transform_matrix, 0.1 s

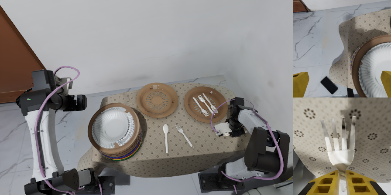R 233 -423 48, 0 -30 -95, 100 8 -3, 8. L 278 362 317, 50 2 -87, 2 -100 -1, 94. Camera -118 43 943, 55 0 -83, -3 -100 -1
right matrix: -0.085 0.996 -0.004 0.233 0.951 0.080 -0.299 -0.423 -0.297 -0.029 -0.954 0.048; gripper: 0.008
left matrix: 0.866 0.023 0.499 0.278 0.016 -1.000 0.019 0.362 0.499 -0.008 -0.866 0.317; gripper: 0.094

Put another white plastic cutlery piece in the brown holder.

right matrix: -0.071 0.997 0.017 0.236 0.949 0.073 -0.308 -0.421 -0.308 -0.006 -0.951 0.059; gripper: 0.000
